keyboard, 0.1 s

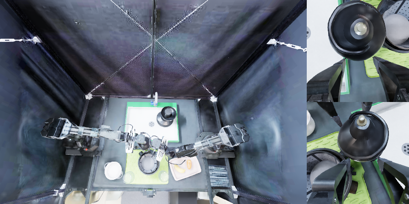R 13 954 136, -68 68 28, 39 1 92, 45. L -81 958 154, 46 89 -3, -3 -1 -100, 45. Camera 1141, 2 90 44, 100 -3 0

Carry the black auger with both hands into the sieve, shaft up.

R> d2 r3 s14 q1 x1 L> d3 r3 s15 q1 x1
